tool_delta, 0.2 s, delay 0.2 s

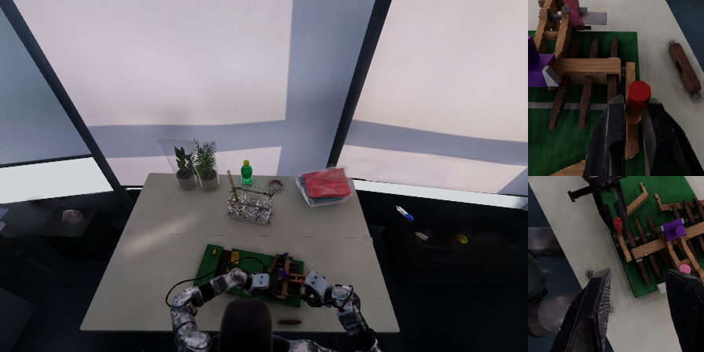R 161 881 298, -61 71 36, 52 1 86, 37. L 62 1004 332, 85 52 -14, -16 -1 -99, 12. Camera 1073, 2 73 69, 100 -3 0

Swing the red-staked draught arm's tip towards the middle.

R500500500500500500501 L500494500502500499488
